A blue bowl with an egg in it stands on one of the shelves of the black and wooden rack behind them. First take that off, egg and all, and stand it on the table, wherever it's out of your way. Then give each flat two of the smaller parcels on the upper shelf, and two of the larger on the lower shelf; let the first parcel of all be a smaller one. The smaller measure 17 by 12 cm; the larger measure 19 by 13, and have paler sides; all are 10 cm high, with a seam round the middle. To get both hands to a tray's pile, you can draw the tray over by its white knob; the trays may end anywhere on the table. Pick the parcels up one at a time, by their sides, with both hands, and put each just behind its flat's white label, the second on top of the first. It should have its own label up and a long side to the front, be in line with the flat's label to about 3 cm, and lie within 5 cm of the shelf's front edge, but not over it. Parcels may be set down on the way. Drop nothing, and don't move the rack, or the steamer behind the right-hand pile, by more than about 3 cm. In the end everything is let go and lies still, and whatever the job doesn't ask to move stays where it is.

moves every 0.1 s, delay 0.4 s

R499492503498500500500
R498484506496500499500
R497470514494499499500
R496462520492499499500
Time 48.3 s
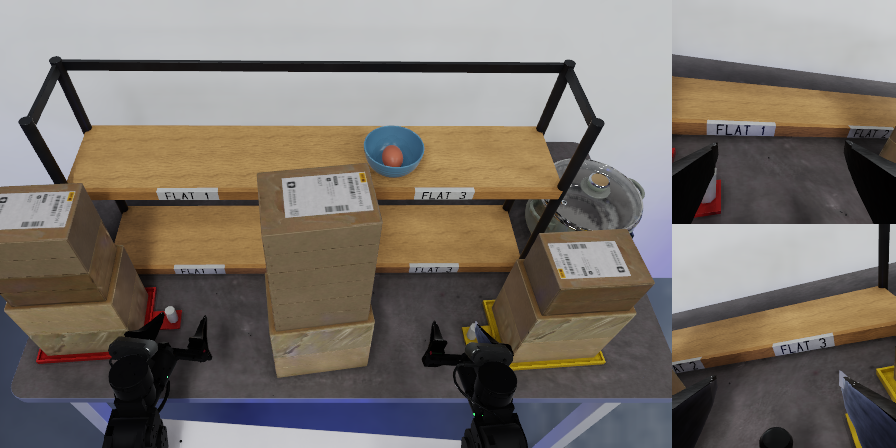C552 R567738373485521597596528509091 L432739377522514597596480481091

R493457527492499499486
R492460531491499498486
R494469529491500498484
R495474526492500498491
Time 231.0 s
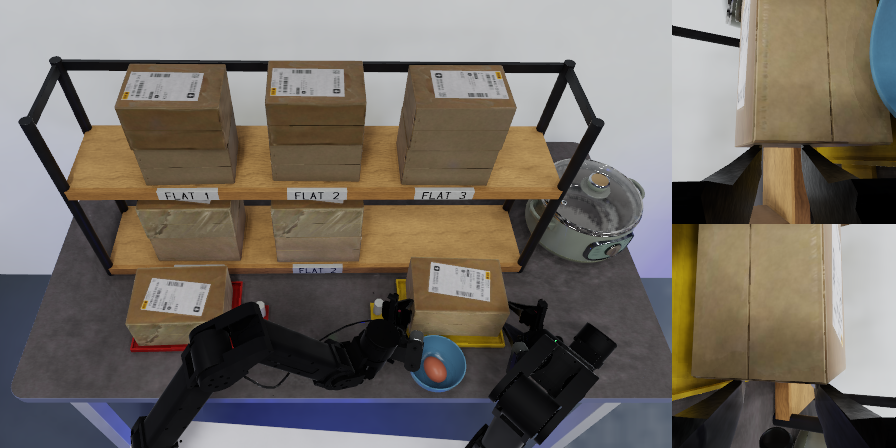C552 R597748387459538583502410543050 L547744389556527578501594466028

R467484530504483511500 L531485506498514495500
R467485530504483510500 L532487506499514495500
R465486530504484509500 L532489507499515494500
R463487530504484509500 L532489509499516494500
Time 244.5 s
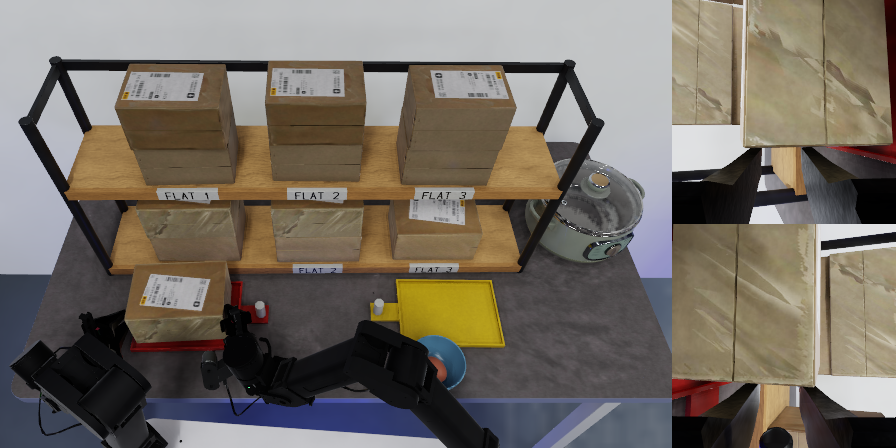C552 R452747384456524587500403526028 L401746381539523589502597474028

R465487475498480508500 L525484494508513491500
R465487475498480508500 L525484494508512490500
R473482478498479508500 L533480496507515490500
R481477480498479508500 L542475498507518490500
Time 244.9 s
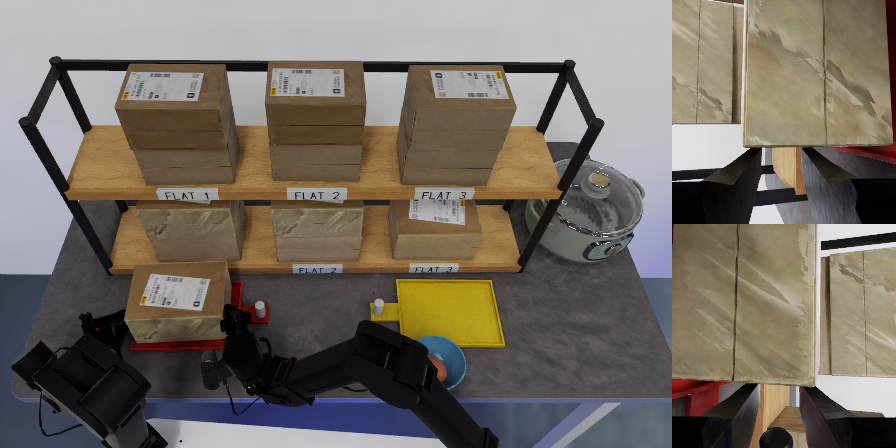C552 R452747384456524587500404526028 L401746381539523589502597474028

R489472483499478508500 L550472500505520490500
R492470484499477508500 L554472500504520491500
R493470483500475508500 L555475499503520491500
R494471482501475508500 L555477498502520492500
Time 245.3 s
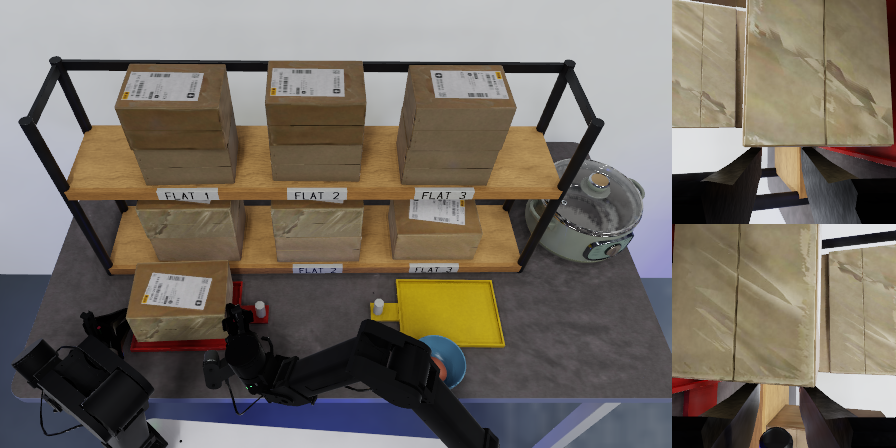C552 R454746385456524587500404527028 L403744382541522589501597475028

R495472481502475508500 L555479497503520493500
R495473480502475508500 L555481495503520494500
R496474479502474508500 L555482494503519494500
R497475478503474508500 L555483493503519495500
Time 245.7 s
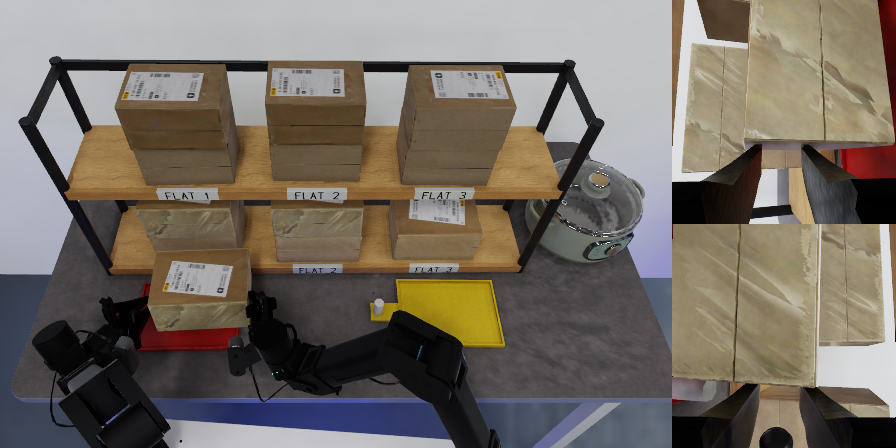C552 R466740389455523586500404526028 L415738385550520584501597476028

R497476478504474507500 L554484492504518496500
R497477477504475507500 L554484492504518497500
R498477476504475507500 L553484491505517497500
R499478476504475507500 L553484490505517497500
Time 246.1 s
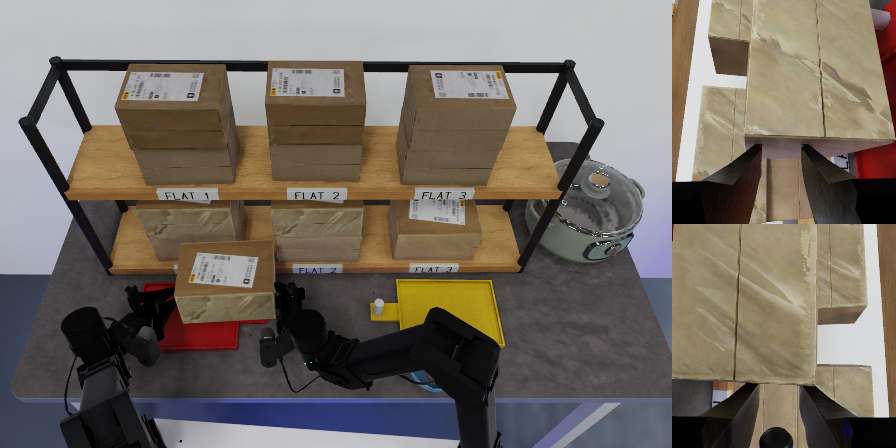C552 R479736392452522585500403525028 L429734388558519579501597476028

R499478476504475507500 L552483489506516497500
R499478475505475506500 L552483489506516497500
R499478475505475506500 L552483489507515497500
R500479476505475506500 L551482489507514497500
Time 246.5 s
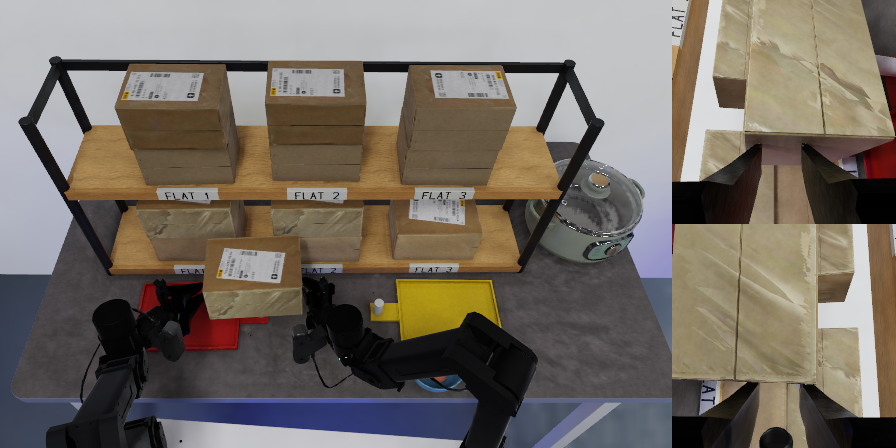C552 R493733393450520584500403523028 L443731389564517575500597477028

R500479476505476506500 L551480489507513497500
R500480475505476505500 L551480489507513497500
R501481475505476504500 L551481489507512496500
R501482476505476504500 L551481488507512496500
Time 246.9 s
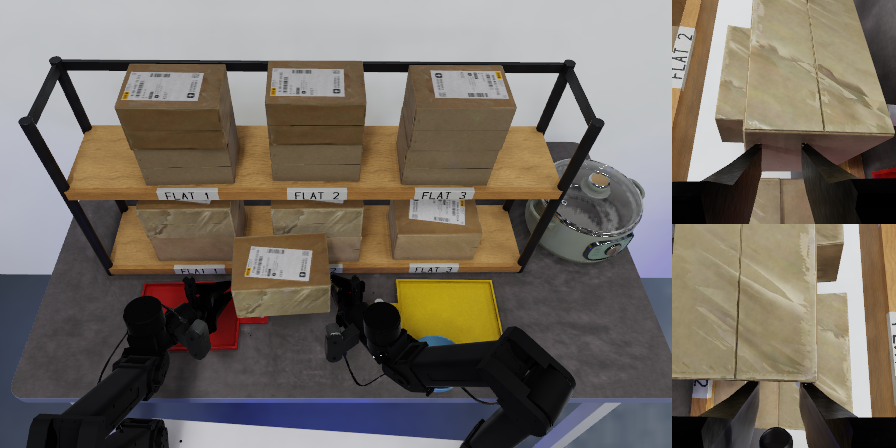C552 R507731393448518584500402520028 L457730389569515571500598479028

R501482476505477504500 L551480488507511496500
R502482476506478504500 L551479489507510496500
R502483477506478503500 L551479488507510496500
R501484478505478503500 L551479488507509496500
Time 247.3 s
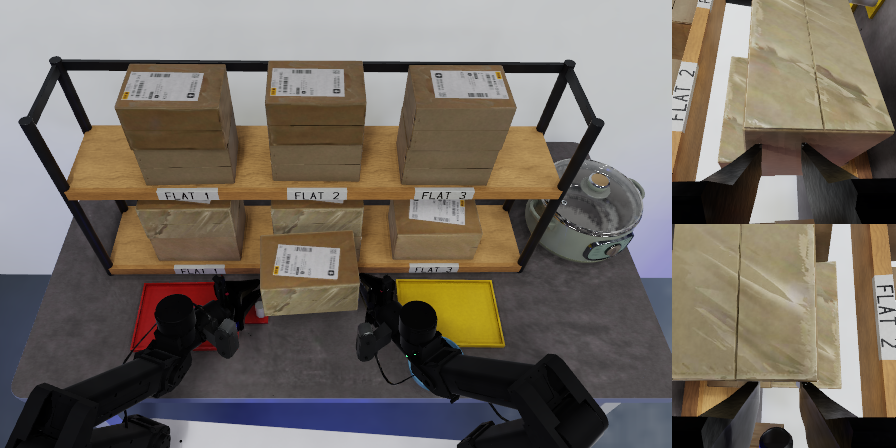C552 R521729393447515584500402518028 L472728389572513568500598481028

R501484478505478503500 L552479488507509495500
R502485478505478502500 L552479488507509495500
R501486478505479502500 L552478488507508496500
R500486478505479502500 L552478487506508496500
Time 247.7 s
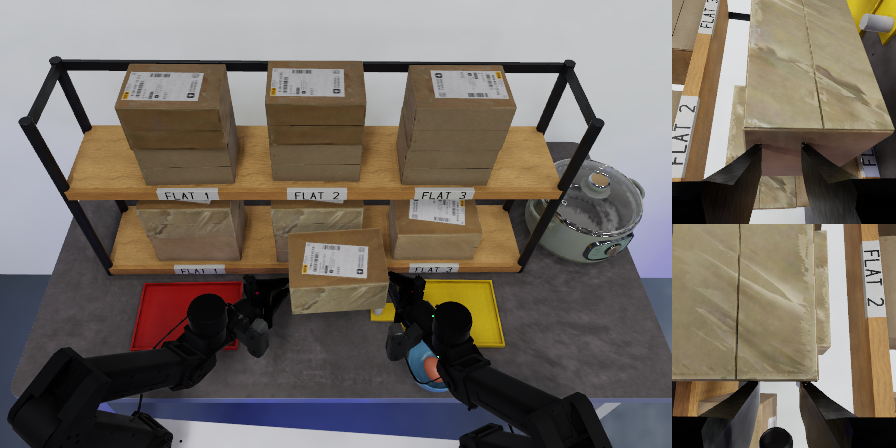C552 R536727393449513585500401515028 L486726389573512568499599484028

R499487479505479501500 L552479488506508496500
R499488480505479501500 L553479488506507495500
R499488482504479501500 L553479489506507495500
R498487484504478501500 L553477489506507495500
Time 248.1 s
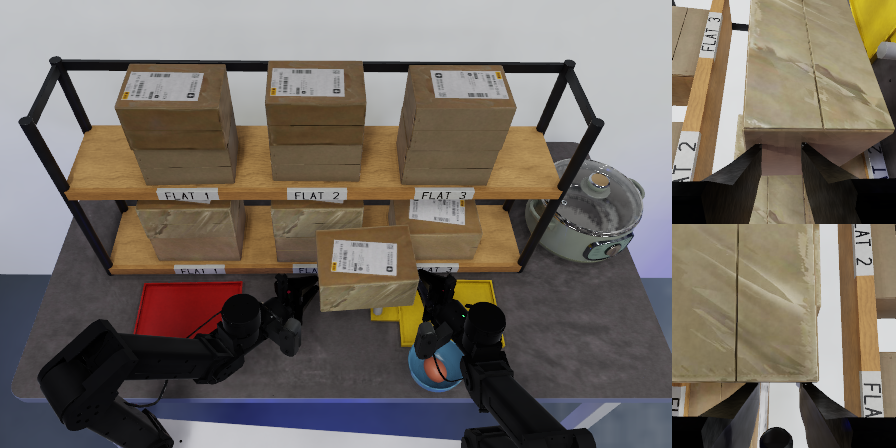C552 R550725393452510587500401512028 L500724390572510569500599486028

R496486489504478500500 L553478492506507496500
R495486492504478500500 L553479494505507496500
R491488499503478500500 L551481500503507497500
R488489504503478500500 L550482503503507497500
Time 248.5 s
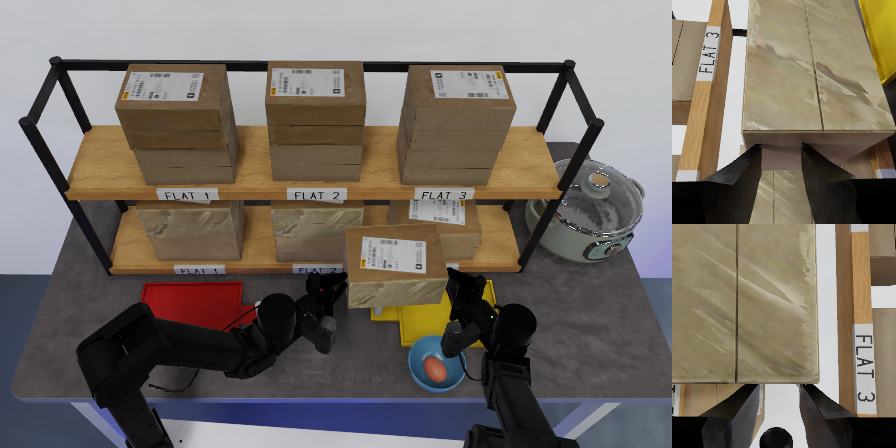C552 R564723394456509589501401510028 L514723391569509572500599488028

R484489508503477500500 L547483507503507497500
R481489511503477500500 L545484508503508497500
R477489513503476501500 L543484510503508497500
R474489515503476501500 L542484512503508497500
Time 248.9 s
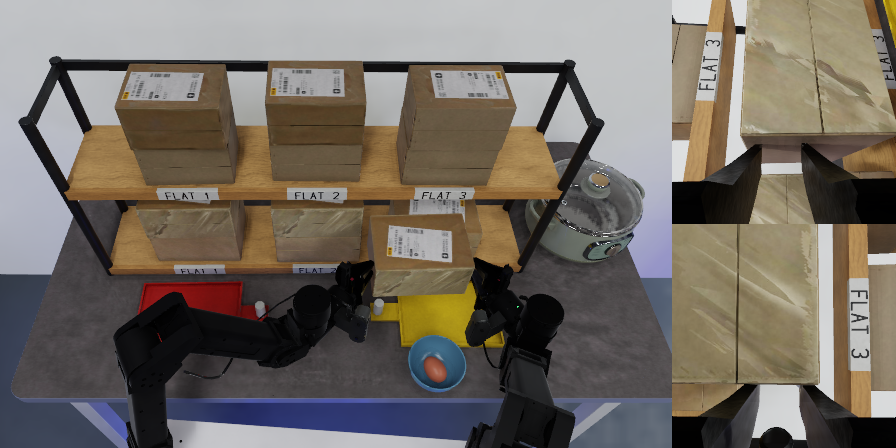C552 R577721399459508591501400509028 L526720398564507576499600491028

R472489516503475501500 L542485513503508497500
R471490517502475501500 L542486513503508497500
R468490518502475501500 L541487512503509497500
R466491518501475501500 L541487512502509497500
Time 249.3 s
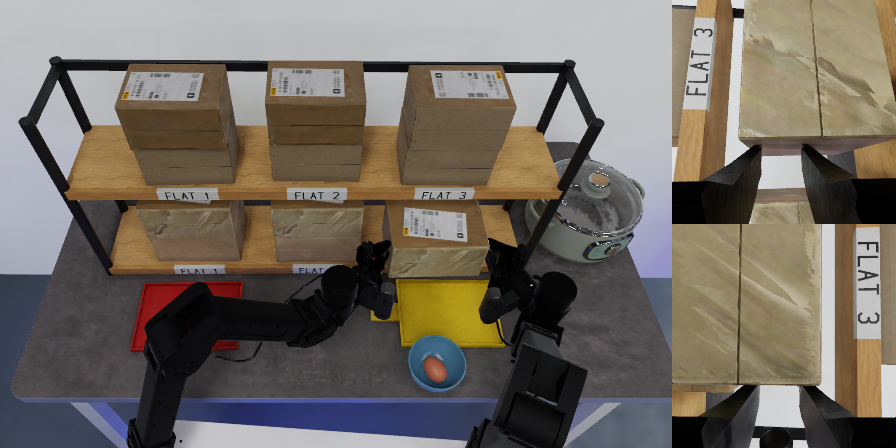C552 R585720411461508592501400509028 L535719409558508581500600491028

R463493515501475501500 L539488509502509498500
R462495512500476501500 L538490505502510498500
R459502501500476501500 L535498493502513497500
R456509492500477501500 L532504483503515497500
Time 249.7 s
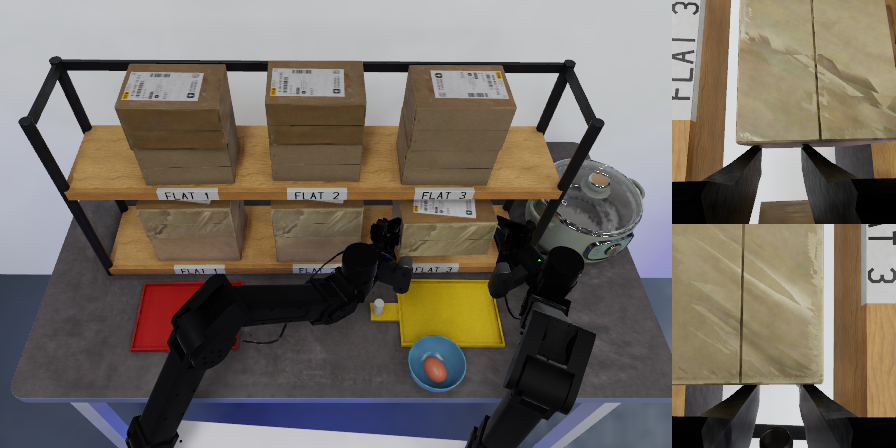C552 R591717424460507592500400507028 L540717423551507586500600491028

R459509489501479501500 L528504480503513497500
R463504491501482501500 L524500483502511497500
R469500496501485501500 L518497489502507498500
R476499501501488501500 L513497495502504498500
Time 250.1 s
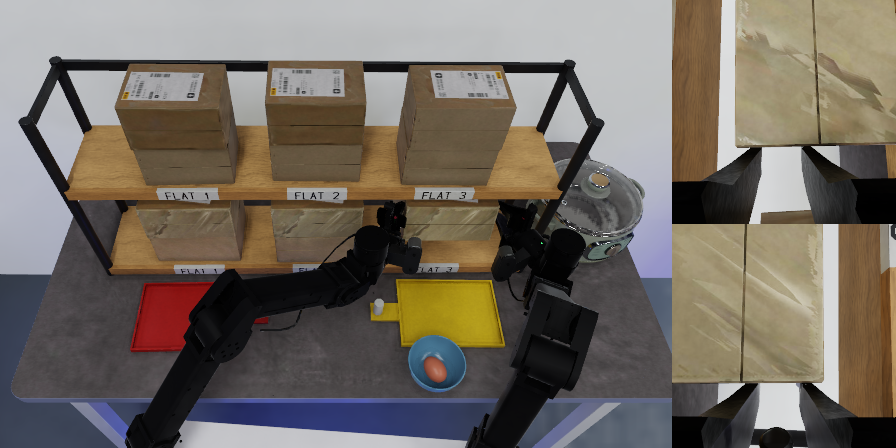C552 R593718432459507591500400508028 L542718432546508589500600491028

R480498504501490500500 L512496498502503498500
R483496505501492500500 L510494501503503498500
R485496503501493500500 L509492500503503497500
R486498502500494500500 L508491501503503497500
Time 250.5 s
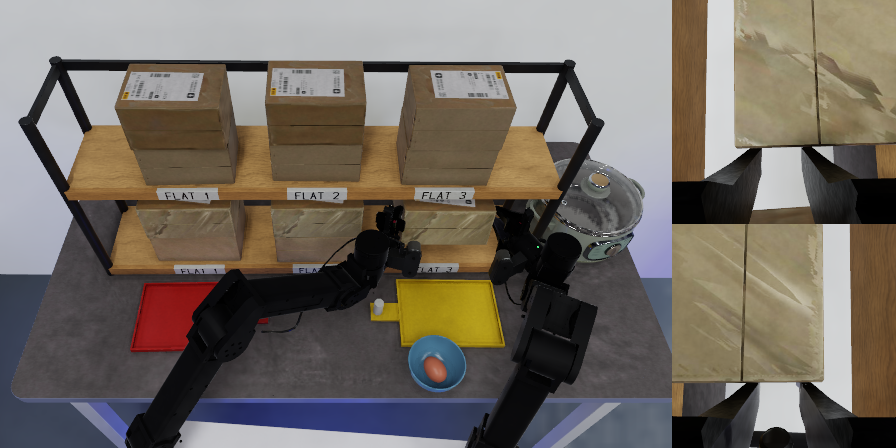C552 R592722432458508591501400509028 L542721432543510590499599490028

R490498500500495500500 L505490499503502497500
R493497500501495500500 L502490499503502497500
R496497499501496500500 L500489499503501497500
R498497499500497500500 L497488500503500497500
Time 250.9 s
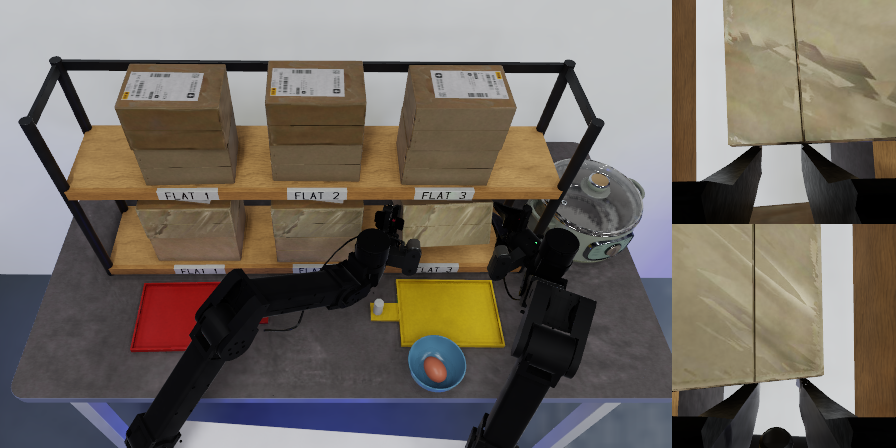C552 R592722435459508591500400508028 L541723435541511591498599489028

R502499499 L494490502503498497500
R504500500499499500500 L492493504503497498500
R505502500499500500500 L491495505502497498500
R503502500 L492494505502497498500
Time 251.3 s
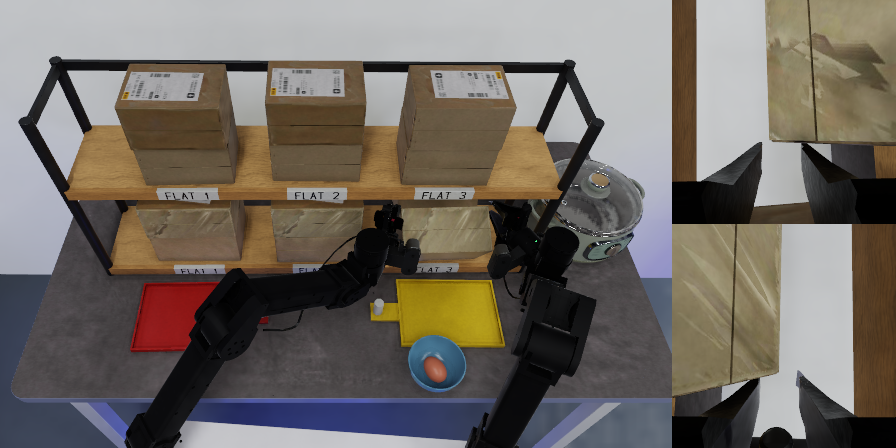C552 R592722436458507590500400508028 L541722434542510590498599490028

R501502499 L495494504502497498500
L496494503502497498500
L496494503502497498500
L497495502502498498500
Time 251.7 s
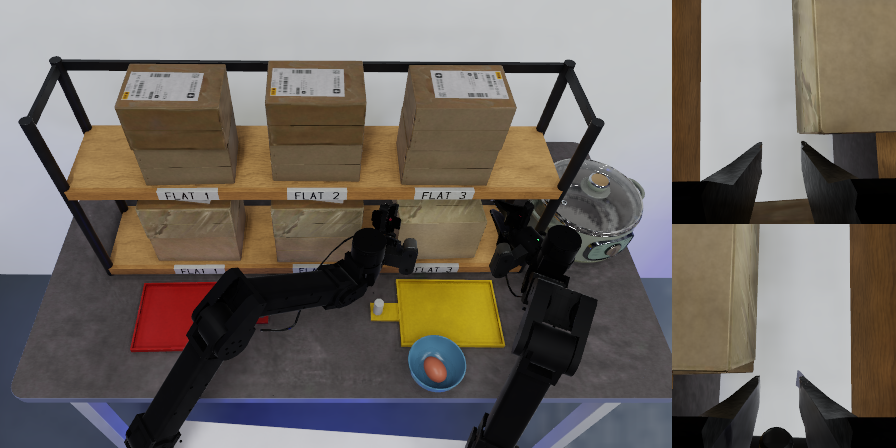C552 R593721436457507590500400507028 L539722434541509591499600490028

L497495502502498498500
L498496502
L498498502
hold
hold
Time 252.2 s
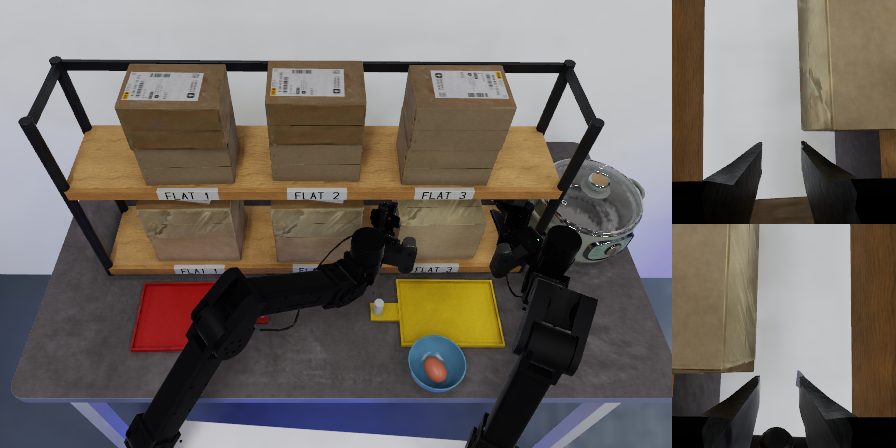C552 R593721436458507590500400507028 L539721435541508591500600491028

hold
hold
hold
R500507501498500500507 L501507501499500500507
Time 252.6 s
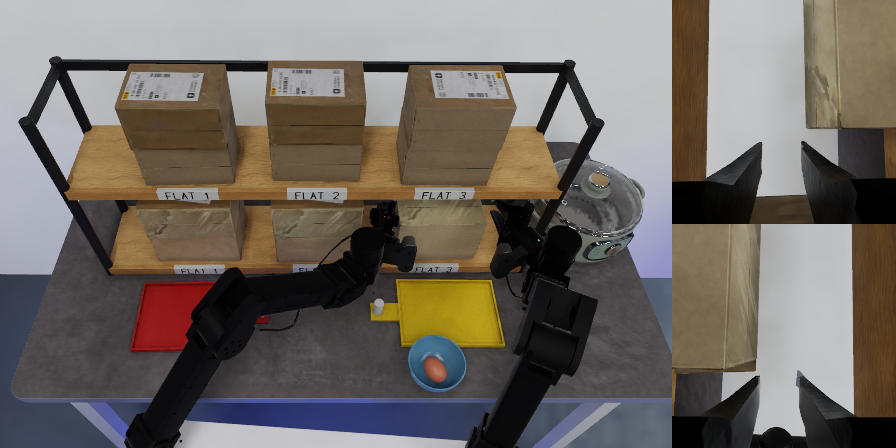C552 R593722436458507590500400508028 L538720435540507591501600492028

R500515502496500500507 L501515501498500500507
R500525504494499500516 L501525501496499500515
R499530505492499500512 L501530502495499500512
R498531505492499500518 L501533502495499500518
R498531505492499500512 L501534502495499499513
R499529504493499499515 L501530502496499499515
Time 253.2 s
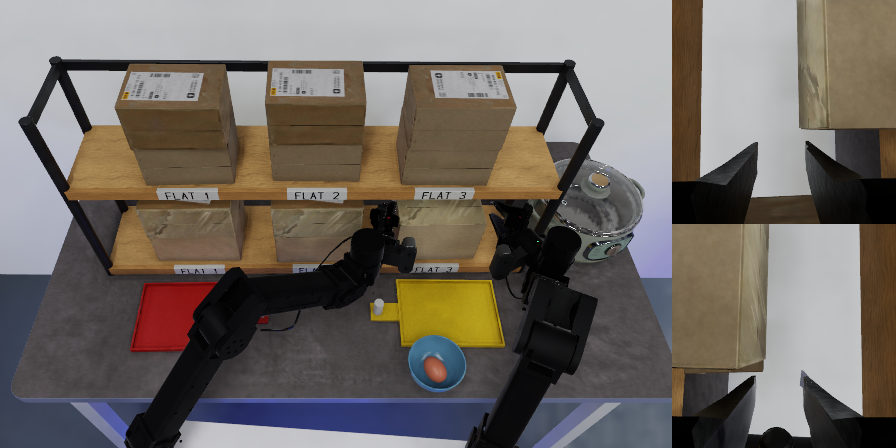C552 R593725436457510590500401511037 L538723436540508592500600491036

R500526504493500499510 L501527501496499499510
R489515501496497500506 L511514497497503498505
R478505498498493502500 L522503493499507498500
R473499494500489504500 L528497486499512497500
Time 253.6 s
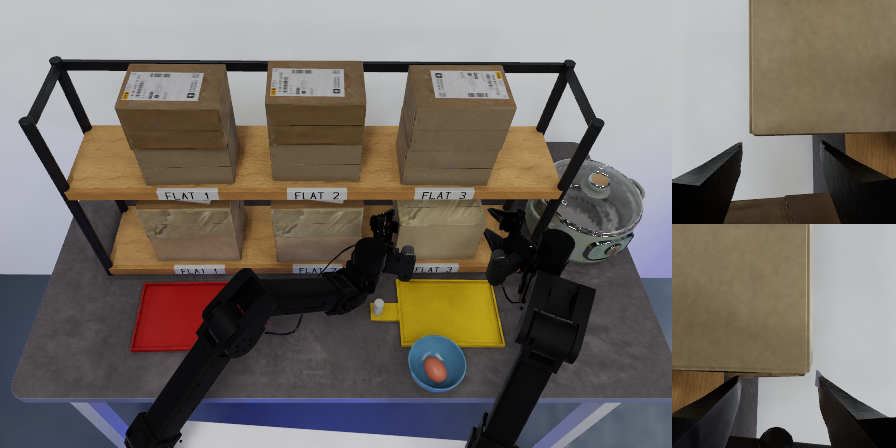C552 R593736438456519588500402521058 L539735436538513591500599486058

R468498490500486505500 L531497480499516497500
R463497488500482506500 L537496475499519496500
R459496487500480507500 L541496472499522496500
R459496487501480507500 L540496472499521496500
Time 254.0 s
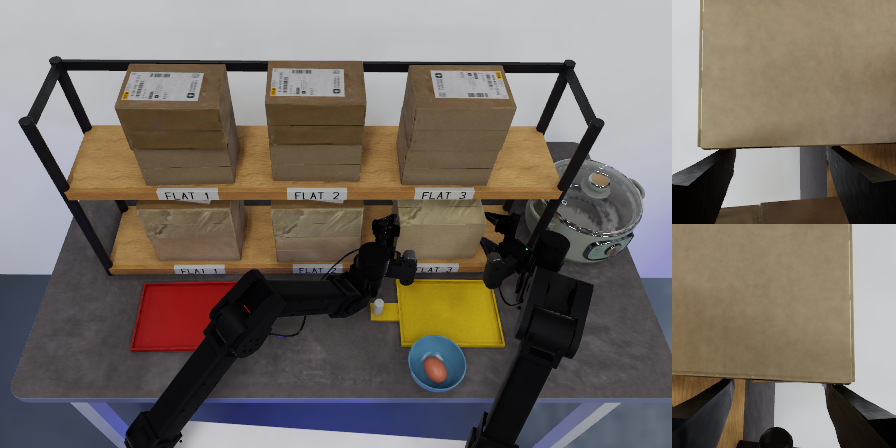C552 R592741438455524586499403526066 L540740437538515591501599483065

R460492488501480506500 L540490473500521495500
R460487488502480506500 L539485473501521495500
R460483488502480505500 L539480473501520495500
R460478488503480505500 L539475472501520495500
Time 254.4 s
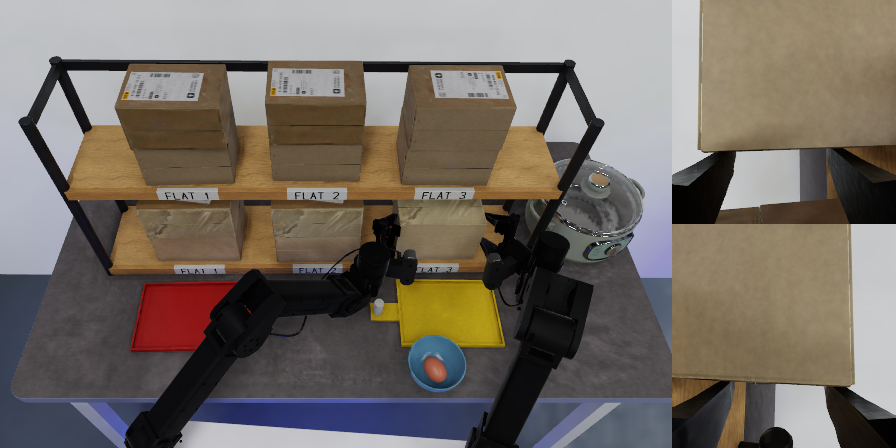C552 R591741438455524586499403526066 L541740437539515591501599483065

R460482489503480506500 L539478472501520495500
R460487489502480506500 L539484472500520495500
R460491489502479506500 L540488472500520495500
R460491489502479506500 L540488472501520495500
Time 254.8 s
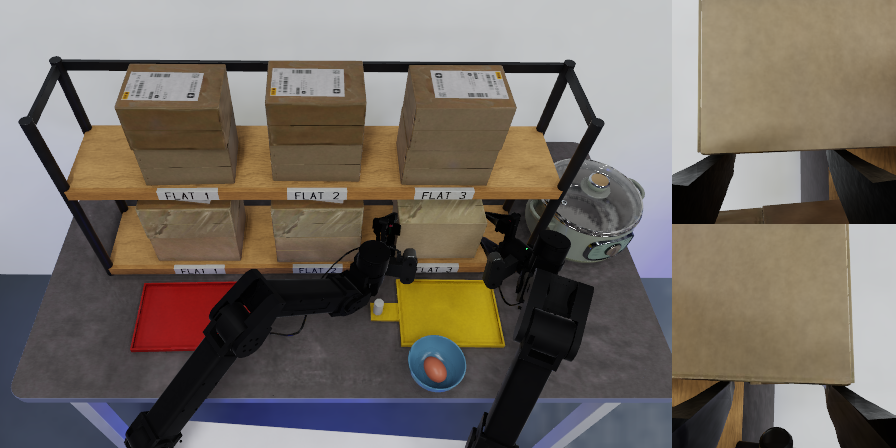C552 R591739437455524586499404527066 L541738438539515591501599483065

R460491489503480505500 L539488471501520495500
R460492488502480505500 L539488471501520495500
R460492488502480505500 L539489471501520495500
R460492489502480505500 L539489471501520495500
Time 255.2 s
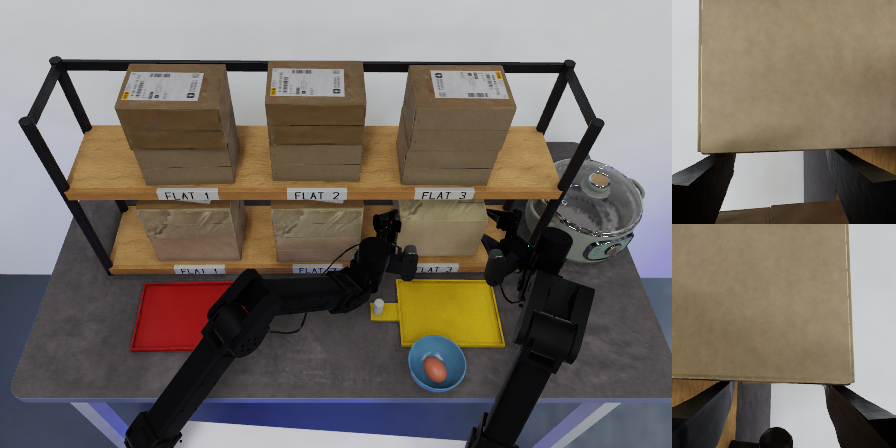C552 R591738437454524586500404526066 L541737438539515591501599483065

R460492489502480506500 L539488471501520495500
R460492489502480506500 L539488471501520495500
R456490480502480506500 L535487463501522495500
R452488471502480506500 L530485454501523495500
R449485463503480505500 L525481445501523494500
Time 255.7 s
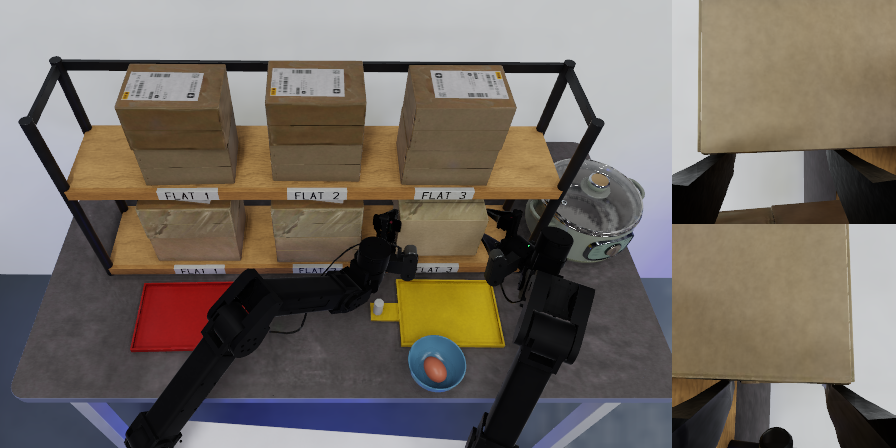C552 R591737437454524586499404526066 L541736438539515591501599483065

R448483459503481505500 L522480440501523494500
R448484458503481505500 L520481439501524494500
R448484458504481505500 L519481440502524493500
R447485458504482505500 L516483441502524493500
R446485459503482505500 L514482442502524493500
